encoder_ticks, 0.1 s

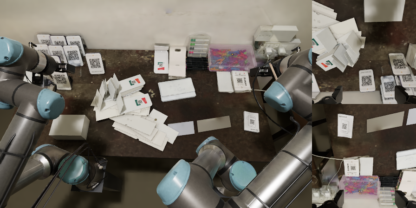R joints 45 -128 111 -95 -71 -41, 368 -421 423, 48 -3 -88, 1 100 -2, 87. L joints 71 -127 113 -103 -81 -16, 373 417 410, 47 1 -89, 1 100 1, 88. Camera -107 -8 1055, 46 3 -89, 4 -100 -1
2560,595,3308,963,1237,1582,87,2861,609,3332,878,1123,1870,88

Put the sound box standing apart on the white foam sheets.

2560,595,3308,963,1237,1582,87,2869,643,3302,891,1114,1913,88
